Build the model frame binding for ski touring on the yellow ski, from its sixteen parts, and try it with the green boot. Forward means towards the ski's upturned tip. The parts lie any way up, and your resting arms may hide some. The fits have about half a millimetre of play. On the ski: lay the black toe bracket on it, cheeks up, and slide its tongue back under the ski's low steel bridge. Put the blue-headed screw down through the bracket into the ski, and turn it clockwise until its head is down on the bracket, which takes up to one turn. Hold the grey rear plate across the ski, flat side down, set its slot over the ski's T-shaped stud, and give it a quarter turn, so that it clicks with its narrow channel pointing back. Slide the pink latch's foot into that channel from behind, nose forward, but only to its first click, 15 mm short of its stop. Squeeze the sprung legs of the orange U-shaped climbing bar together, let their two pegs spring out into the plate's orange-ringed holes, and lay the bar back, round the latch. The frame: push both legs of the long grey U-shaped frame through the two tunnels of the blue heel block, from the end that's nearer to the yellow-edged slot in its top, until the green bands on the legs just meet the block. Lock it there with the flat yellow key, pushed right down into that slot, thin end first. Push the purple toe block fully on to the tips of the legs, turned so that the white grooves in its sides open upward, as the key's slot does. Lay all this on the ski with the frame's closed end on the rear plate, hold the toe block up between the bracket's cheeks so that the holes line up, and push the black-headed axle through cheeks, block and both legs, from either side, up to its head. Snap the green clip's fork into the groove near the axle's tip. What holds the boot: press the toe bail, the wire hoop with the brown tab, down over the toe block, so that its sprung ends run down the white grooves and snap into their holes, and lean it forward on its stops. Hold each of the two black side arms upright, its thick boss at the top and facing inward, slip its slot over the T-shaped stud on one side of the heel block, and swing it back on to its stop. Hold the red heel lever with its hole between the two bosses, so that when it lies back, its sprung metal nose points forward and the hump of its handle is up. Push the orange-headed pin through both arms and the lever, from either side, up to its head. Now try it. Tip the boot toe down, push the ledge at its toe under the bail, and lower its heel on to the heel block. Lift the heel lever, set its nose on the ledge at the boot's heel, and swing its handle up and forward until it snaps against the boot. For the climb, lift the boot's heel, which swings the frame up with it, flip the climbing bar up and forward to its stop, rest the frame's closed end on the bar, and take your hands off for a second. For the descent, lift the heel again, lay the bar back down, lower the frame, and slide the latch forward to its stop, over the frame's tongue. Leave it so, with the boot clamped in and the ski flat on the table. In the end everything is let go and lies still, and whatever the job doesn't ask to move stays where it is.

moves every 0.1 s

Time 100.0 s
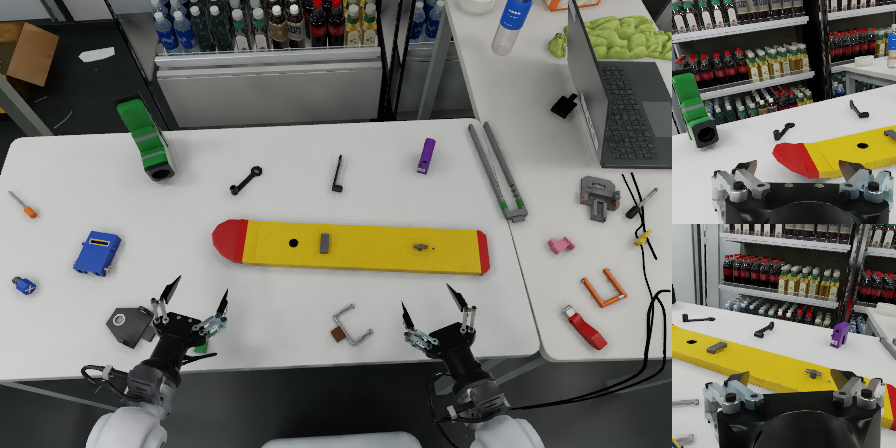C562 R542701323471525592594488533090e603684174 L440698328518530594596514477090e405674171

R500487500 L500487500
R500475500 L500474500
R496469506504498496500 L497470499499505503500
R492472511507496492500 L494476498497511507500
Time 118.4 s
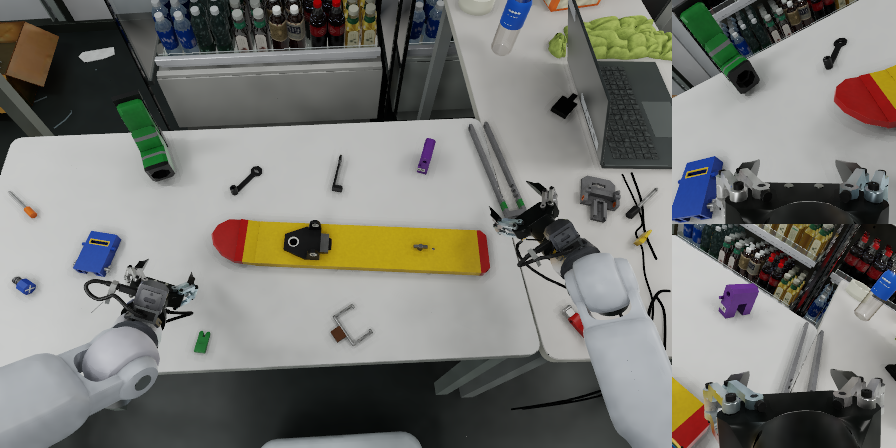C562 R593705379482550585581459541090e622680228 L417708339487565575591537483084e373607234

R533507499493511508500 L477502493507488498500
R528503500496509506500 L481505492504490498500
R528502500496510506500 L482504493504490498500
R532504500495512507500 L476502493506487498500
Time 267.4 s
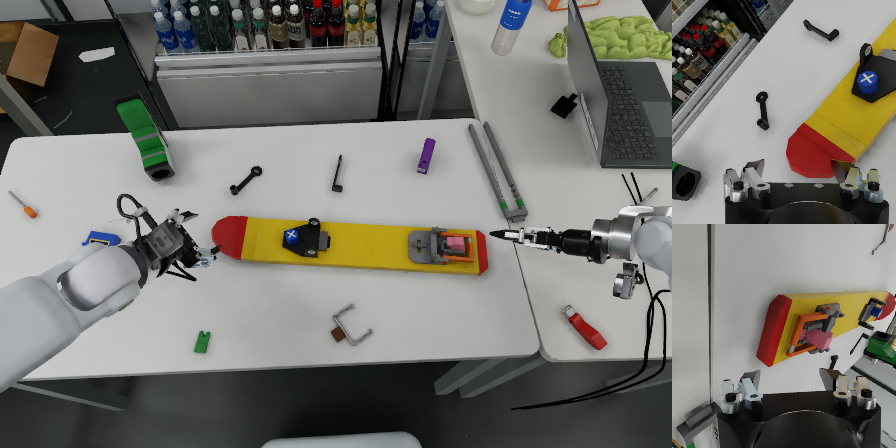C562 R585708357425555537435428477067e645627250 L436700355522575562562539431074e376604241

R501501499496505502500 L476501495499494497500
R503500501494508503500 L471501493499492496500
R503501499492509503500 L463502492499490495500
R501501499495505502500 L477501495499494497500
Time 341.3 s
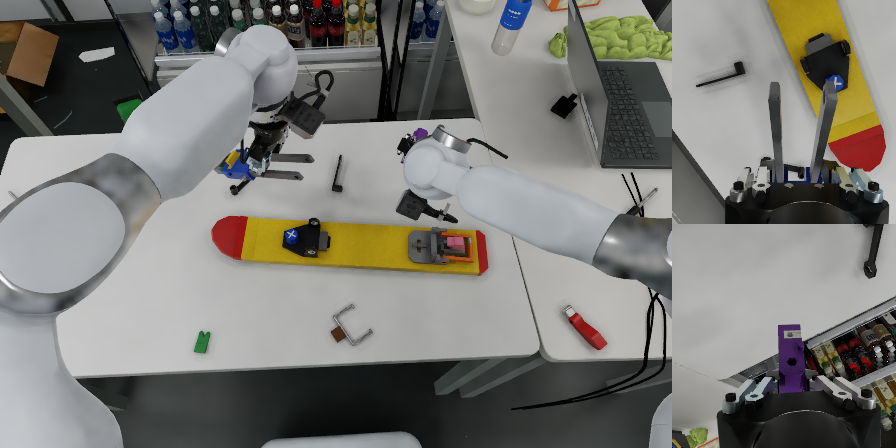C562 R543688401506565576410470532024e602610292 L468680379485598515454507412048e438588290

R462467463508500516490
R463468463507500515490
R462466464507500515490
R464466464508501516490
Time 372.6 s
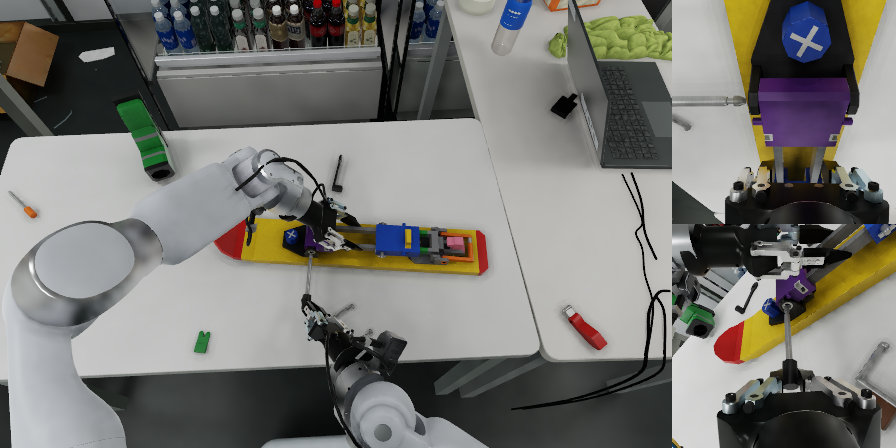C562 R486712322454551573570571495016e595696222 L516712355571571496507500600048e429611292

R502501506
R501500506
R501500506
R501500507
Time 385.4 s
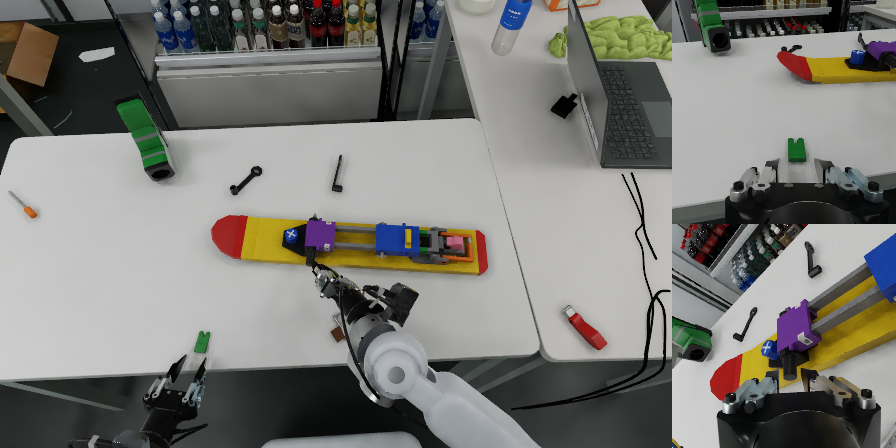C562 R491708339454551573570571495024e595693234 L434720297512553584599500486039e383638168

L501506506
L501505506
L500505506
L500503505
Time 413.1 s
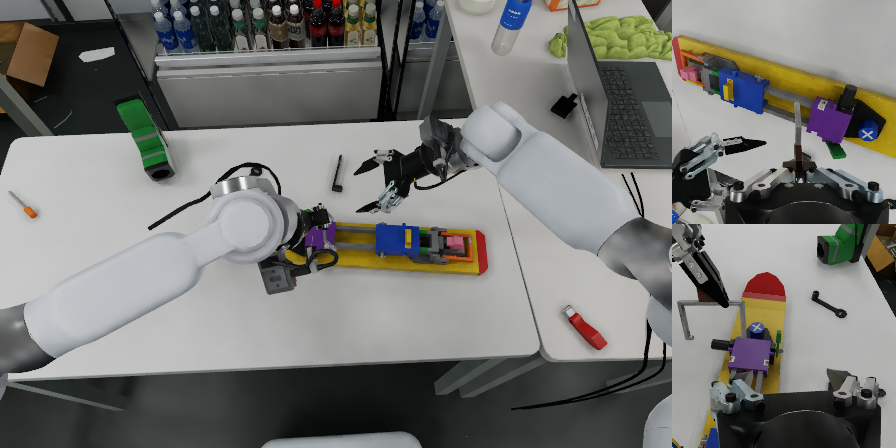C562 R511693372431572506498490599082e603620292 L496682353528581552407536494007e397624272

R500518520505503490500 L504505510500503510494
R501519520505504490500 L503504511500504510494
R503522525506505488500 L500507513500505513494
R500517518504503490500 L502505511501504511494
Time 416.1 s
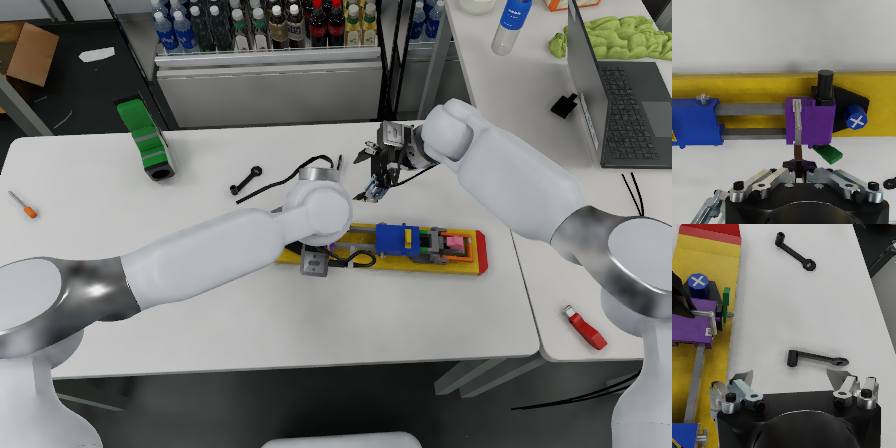C562 R511705386451585522504477597082e591621296 L498698362503587549400499508007e416622286

L500500501
L499500502
L499500500
L498500498
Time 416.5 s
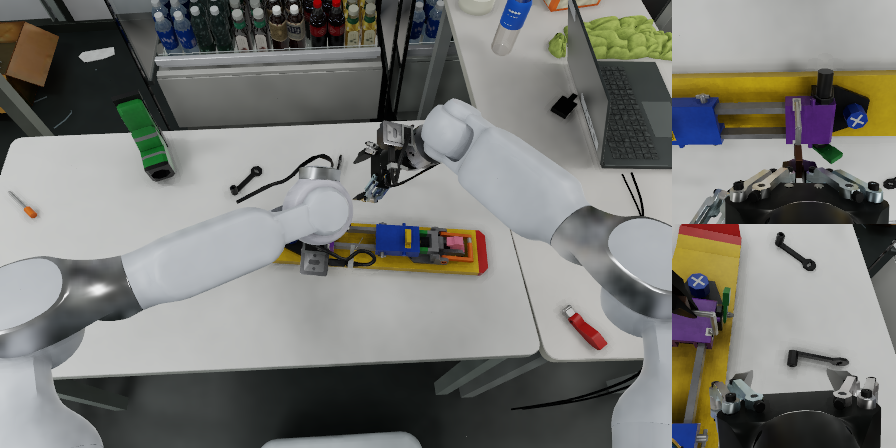C562 R511705386451585522504477597082e591621296 L498698362504587549400500508007e416622286

L499500498
L501500498
L502500500
L502501501
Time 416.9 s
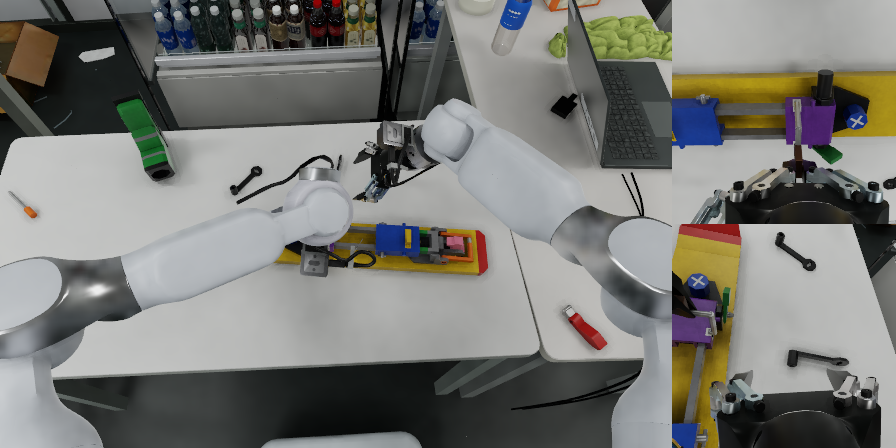C562 R511705386451585522504477597082e591621296 L498698362503587549400499508007e416622286

L500501501
L499501500
L499500498
L499500497
L500501498
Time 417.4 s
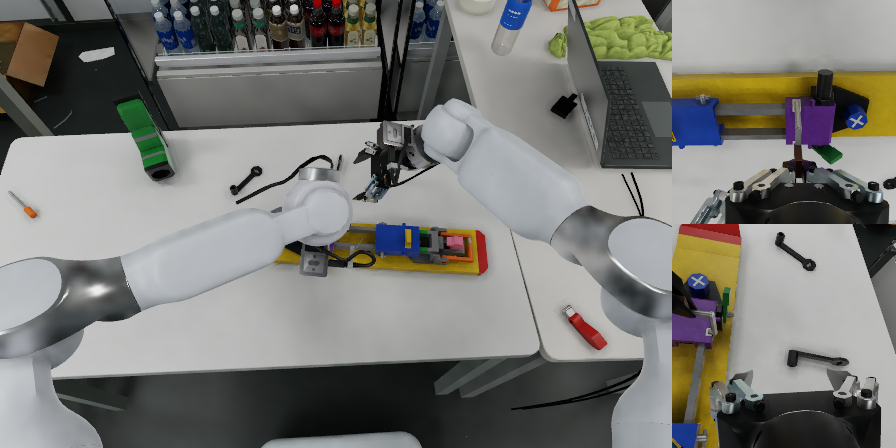C562 R511705386451585522504477597082e591621296 L498698362504587549400500508007e416622286

L501501500
L501500501
L502500501
L500500500
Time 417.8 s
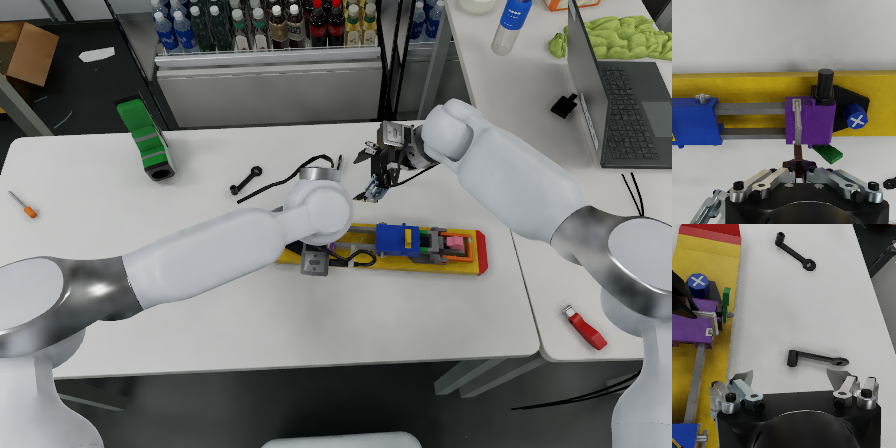C562 R511705386451585522504477597082e591621296 L498698362503587549400499508007e416622286

L498500498
L499501498
L501502499
L501503500
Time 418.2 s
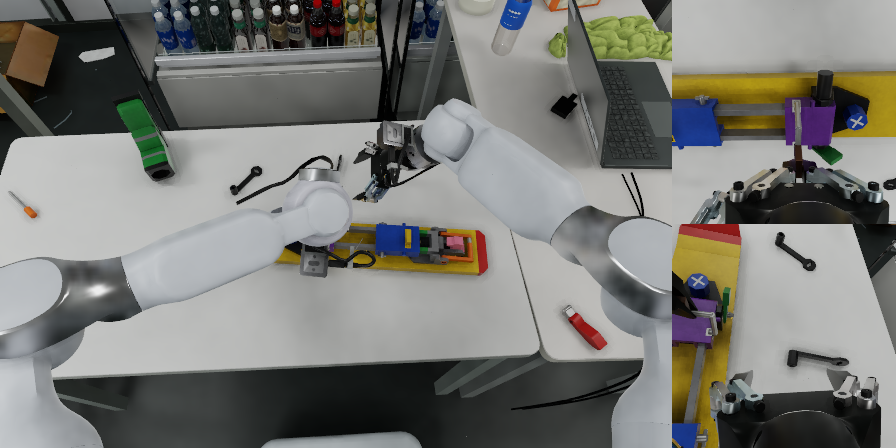C562 R511705386451585522504477597082e591621296 L498699362503587549400499508007e416622286

L500504499
L500503499
L500502499
L500502499
L500502499
L500502499
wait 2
L500504499
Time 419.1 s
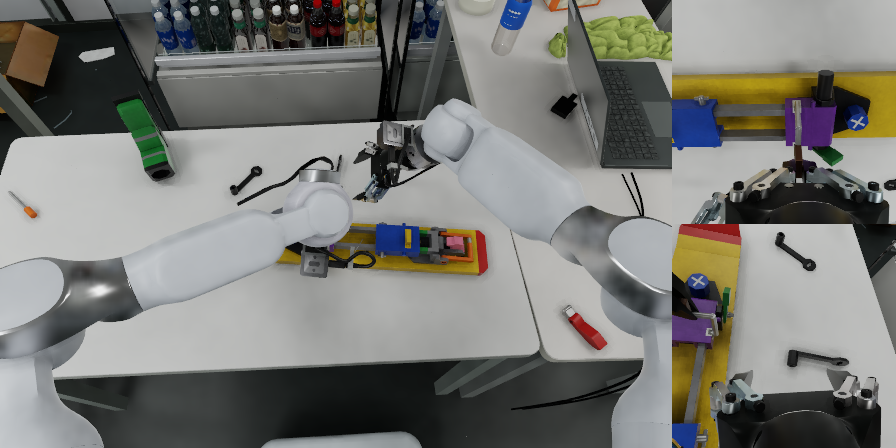C562 R511705386451585522504477597082e591621296 L498699362503587549400499508007e416622286

L500507499
L500508499
L500507499
hold
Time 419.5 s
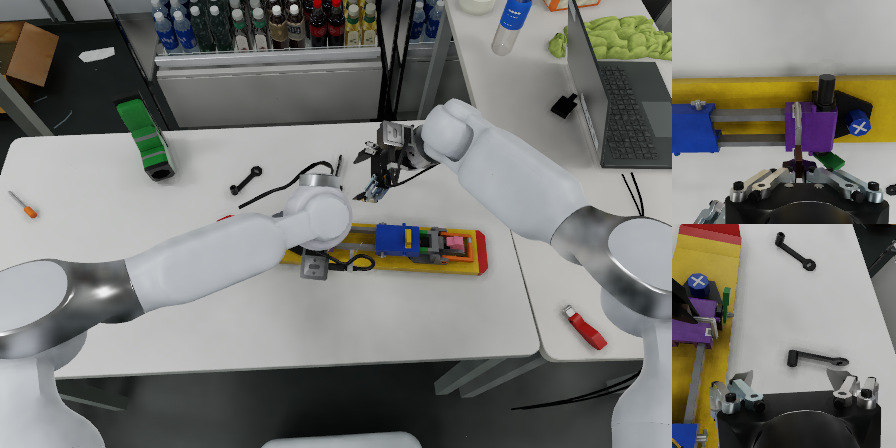C562 R511705386451585522504477597082e591621296 L498702362503587549400499508007e416623286

hold
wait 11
L499501500499500496494
L498500500499500493494
L496500499498500488494
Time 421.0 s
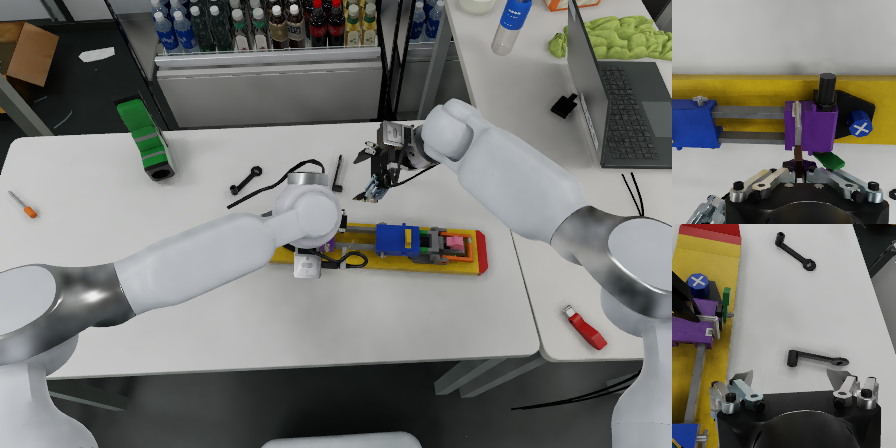C562 R511705386451585522504477597082e591621296 L497702363510587549401507508007e412624283

L495500498498500485494
L495501499498500483494
L495501499498500483494
L494502499498500483494
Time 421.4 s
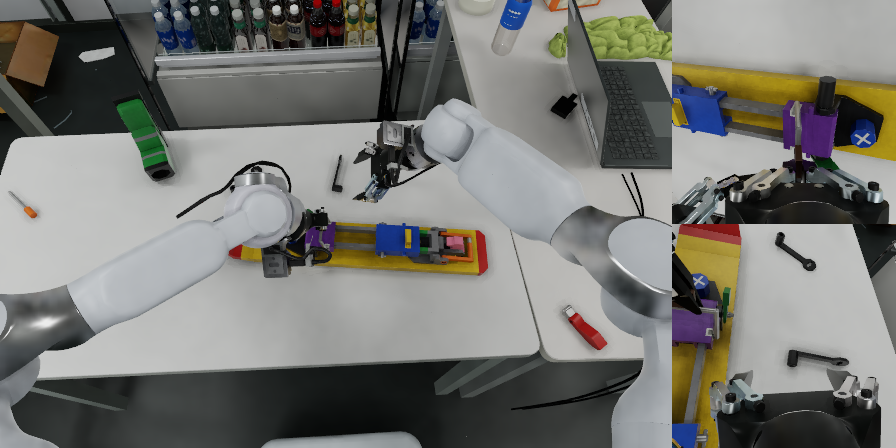C562 R511705386451585522504477597082e591621296 L495702363531583547405532507007e401628275

L495502499499500483494
L495502499499500483494
L495503499498500483494
L495503500498500483494
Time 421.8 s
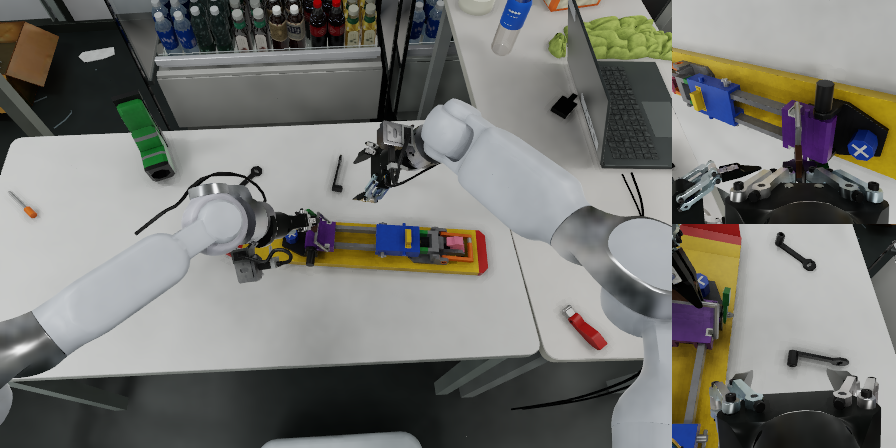C562 R511705386451585522504477597082e591621296 L492703362551573546416555507007e393632267

L495503500498500484494
L496503500498500487494
L497503500499500489494
L499502500499500494494
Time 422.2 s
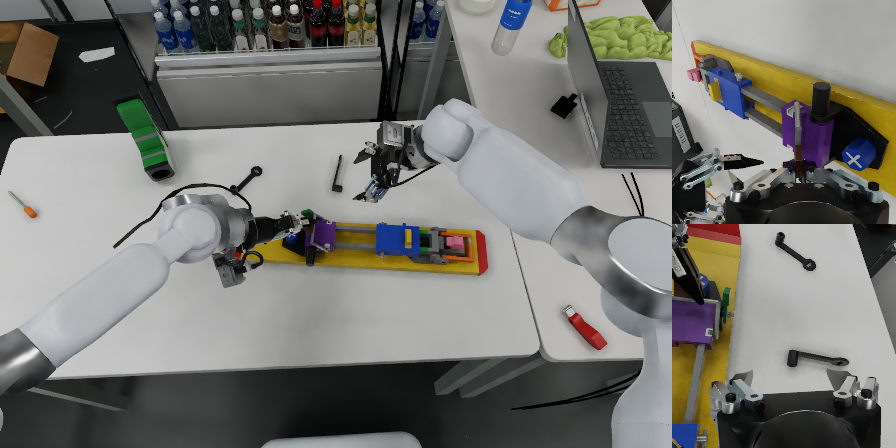C562 R511705386451585522504477597082e591621296 L491704363564563545428569506007e390636262

hold
hold
hold
hold
L501500499500500501524
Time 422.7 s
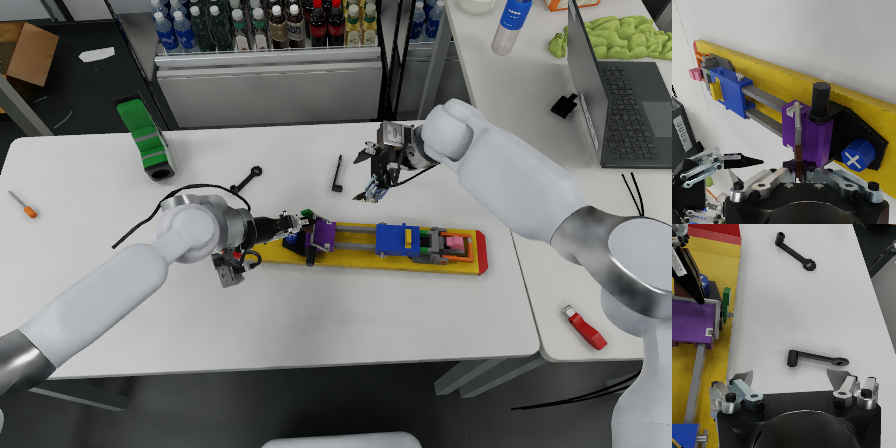C562 R511705386451585522504477597082e591621296 L491704362564563545428569505009e390636262

L500500500500500501524
L501499500501500500518
L499497502501500500505
L493493498
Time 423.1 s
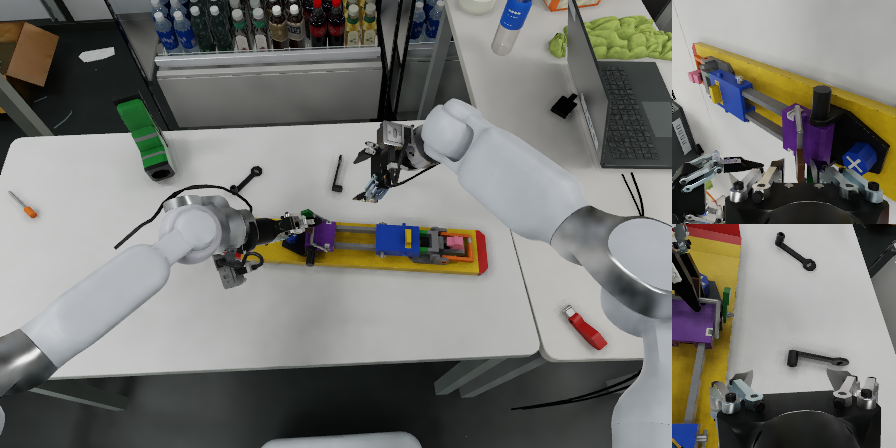C562 R511705386451585522504477597082e591621296 L491704362564563544428569506029e390636261

L488489495
L485485493500499499500
L486483491
R501498495502497498500 L484479495501501501500
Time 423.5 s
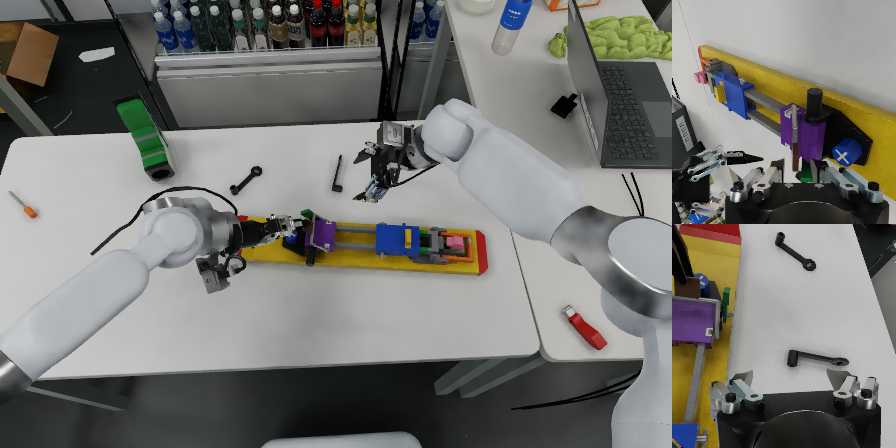C562 R511705386452585522503477597082e592620296 L485700358564563544428569505029e386633257

R501496491505494496500 L484476498502503503500
R501491487509490495500 L478483509505506507500
R501489483510487495500 L471495517506508511500
R501490481510487494500 L467501523506508512500
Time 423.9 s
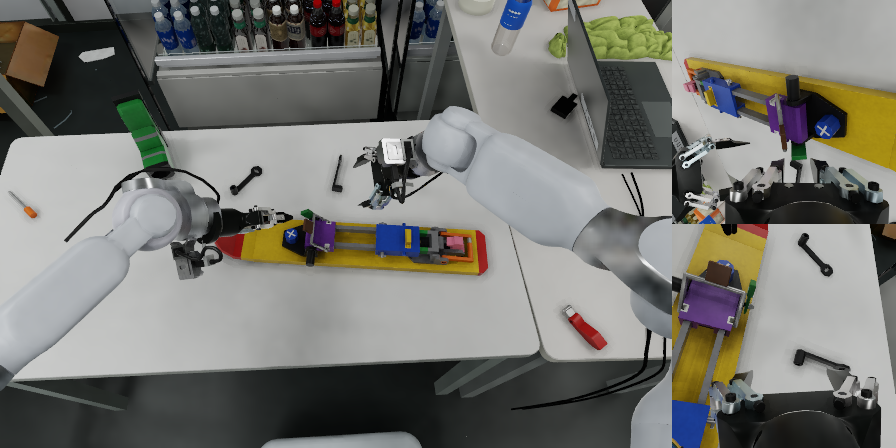C562 R513703381455585526487465593082e598616294 L476696361561568541421560517029e385629257

R501490481511487494500 L467502523506509513500e506482513
R499493486507491497500 L479501515503505508500e504481510
R501493487506492496500 L478501516504505508500
R502492485509489494500 L472505517505508511500
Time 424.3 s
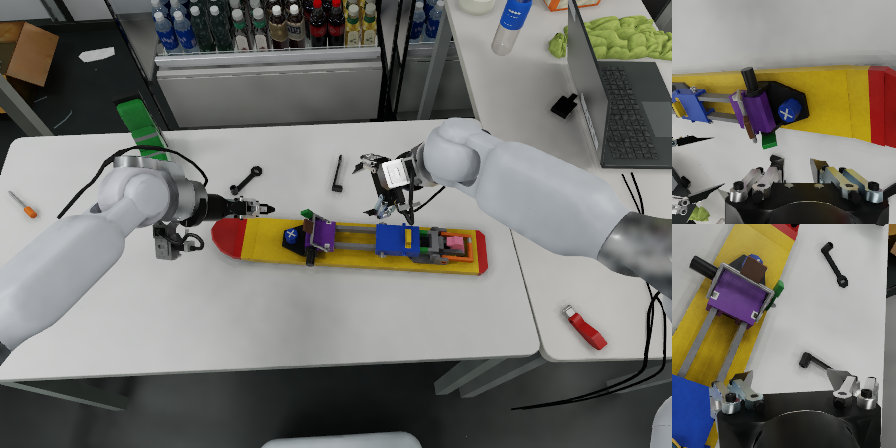C562 R513700376457585530471455585082e603611292 L466697366555574538417546530029e387623261

R500492488507492497500 L478502515503504508500
R500493487507491497500e512495493 L478501516504505508500e507480510
R503493484509488494500 L474503518505509511500e510475514
R500493488506492497500 L476502515504505509500
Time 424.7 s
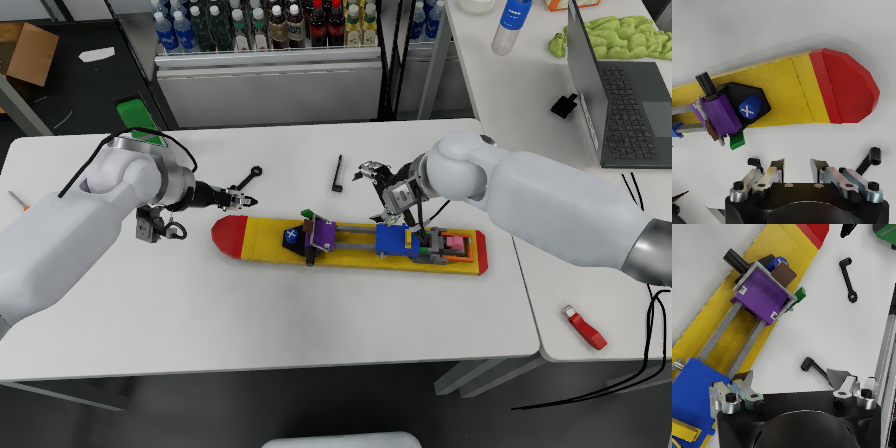C562 R514698371457584534457448574082e608608289 L457698372549579537415533540029e390617266

R499492488507492497500 L476502515504504508500
R503492485510489494500 L472505517505508511500
R500493487506492496500 L479501516504505508500e511479511
R499493487506492497500 L479501516504505508500e513477512
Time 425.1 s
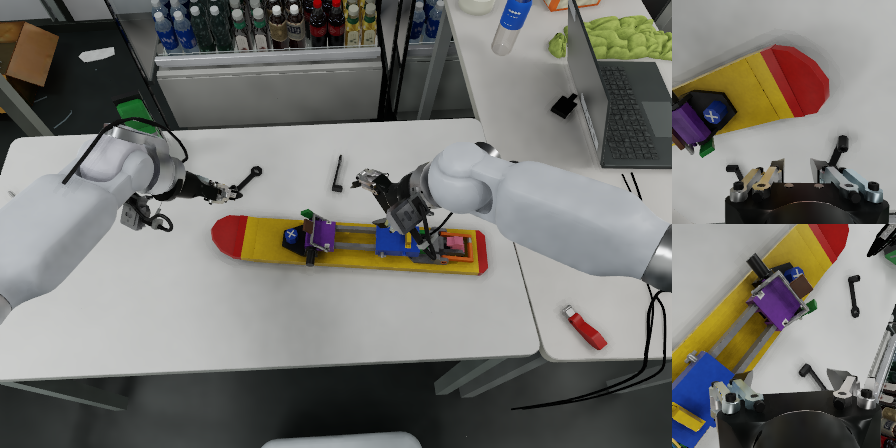C562 R515695367458583537447445564082e611605287 L450700377543582538415523548029e393613269

R502492485510489495500 L470506518505509513500
R501494487506492497500 L476504515503505509500
R500493486506491496500 L481506516503504507500
R503491485510488494500 L480511520505508510500
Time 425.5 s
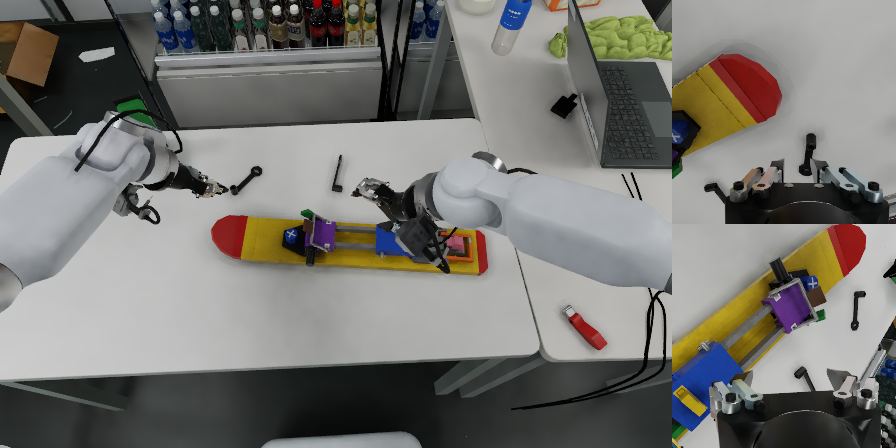C562 R516692362458581542434441546082e615601284 L440703383535586538420507559029e399609274

R501489480511487494500e515493488 L489519518504505508500e521499517
R501490479511487494500e515495488 L500525514501501503500e521505516
R500490479511486494500 L501516507
R501490479511486494500 L497505503
